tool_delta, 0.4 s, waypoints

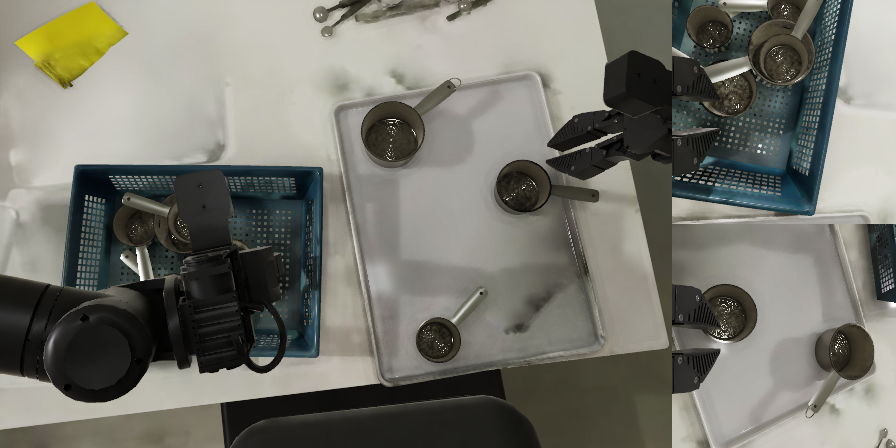R 261 764 240, -45 89 3, 15 4 99, 19. L -137 756 95, -10 97 21, 98 6 18, 26. Camera 862, -4 98 19, 100 4 0

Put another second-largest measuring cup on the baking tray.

R500500500500500500501 L501499567498498500501
